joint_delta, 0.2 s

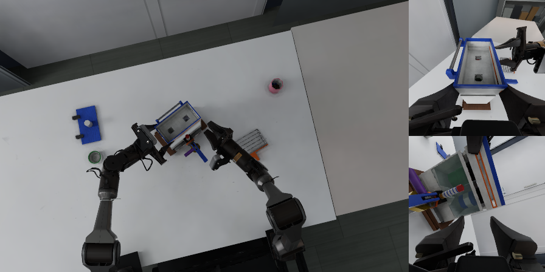R joints 14 109 -43 -27 -59 -54, 452 -127 157, 83 55 -12, 30 -26 92, 56. L joints -15 113 -86 -71 45 91, 464 32 196, 38 -77 -50, -90 -44 0, 76. Camera 237 -64 1499, 15 -3 -99, -22 -98 0

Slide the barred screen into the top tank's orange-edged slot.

R500500500500500500501 L500505504494499510459
